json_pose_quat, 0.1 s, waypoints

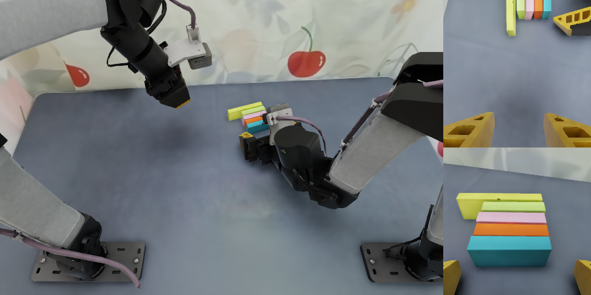R 296 -44 24, 89 29 -36, 32 -95 2, 86. L 307 144 144, 14 -42 -90, -95 -31 0, 37. Camera -100 59 542, 56 0 -83, 0 -100 0
{"right": {"position": [0.296, -0.044, 0.024], "rotation": [0.082, -0.812, -0.140, -0.560], "gripper": 0.086}, "left": {"position": [0.307, 0.144, 0.144], "rotation": [0.134, 0.788, -0.573, 0.184], "gripper": 0.037}}

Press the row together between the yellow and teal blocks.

{"right": {"position": [0.270, -0.083, 0.069], "rotation": [0.082, -0.836, -0.175, -0.514]}, "left": {"position": [0.307, 0.140, 0.142], "rotation": [0.135, 0.788, -0.573, 0.181], "gripper": 0.039}}
